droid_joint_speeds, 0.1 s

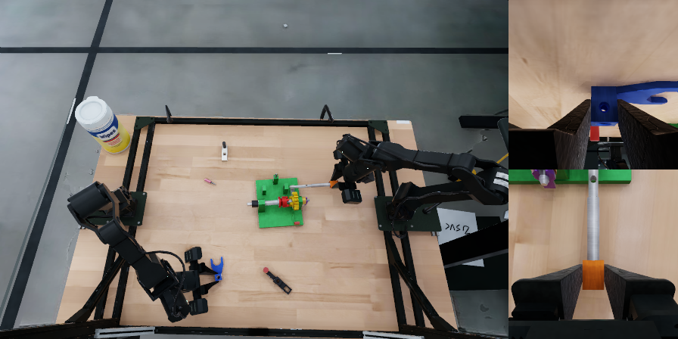R joints -32 67 30 -35 -13 145, 88 -251 61, -3 38 -93, 100 8 0, 22. L joints -50 112 51 -5 -40 126, -222 142 23, 14 -69 -71, 98 20 0, 20. Camera -290 17 1021, 41 1 -91, 1 -100 0

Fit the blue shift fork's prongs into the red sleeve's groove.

[0.00, 0.00, 0.00, 0.00, 0.00, 0.00, 0.88, 0.08, -0.23, 0.05, -0.19, 0.02, -0.10, 0.92]
